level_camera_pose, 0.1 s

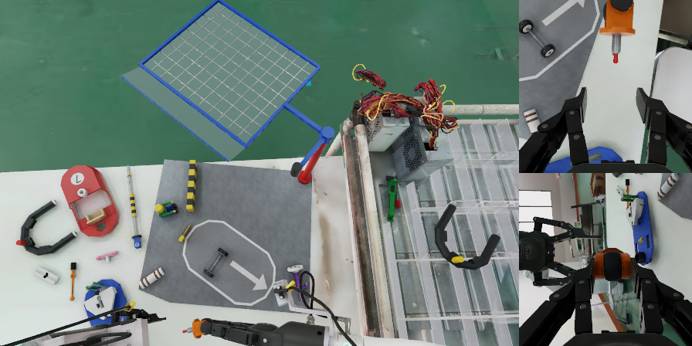R -76 728 -75, -95 28 12, 29 96 2, 36. L -174 733 -91, 52 85 3, 23 -10 -97, 52. Camera 918, 4 94 34, 100 -4 0
R481682231405528512529596502036 L457683227552585503523490403052

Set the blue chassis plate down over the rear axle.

R488677231405528512529596502000 L453687226543590500526487404053
